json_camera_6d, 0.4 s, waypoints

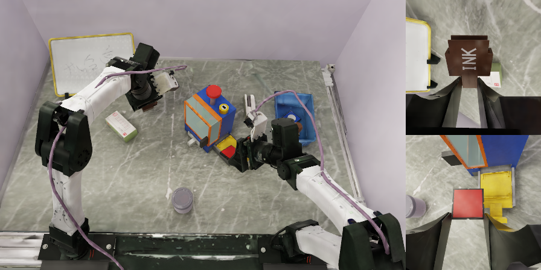R 106 61 934, -66 -17 73, 72 -40 56, 52. L -214 -105 1013, 0 15 99, 45 88 -13, 24. Camera 938, 4 -52 -86
{"right": {"position": [0.106, 0.061, 0.934], "rotation": [-0.192, -0.902, -0.387, 0.724, -0.397, 0.565], "gripper": 0.052}, "left": {"position": [-0.214, -0.105, 1.013], "rotation": [0.893, -0.445, 0.065, 0.449, 0.883, -0.133], "gripper": 0.024}}

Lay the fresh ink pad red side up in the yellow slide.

{"right": {"position": [0.122, 0.037, 0.965], "rotation": [-0.260, -0.773, -0.579, 0.764, -0.531, 0.366], "gripper": 0.039}, "left": {"position": [-0.209, -0.081, 1.065], "rotation": [0.867, -0.472, 0.157, 0.493, 0.773, -0.398], "gripper": 0.011}}
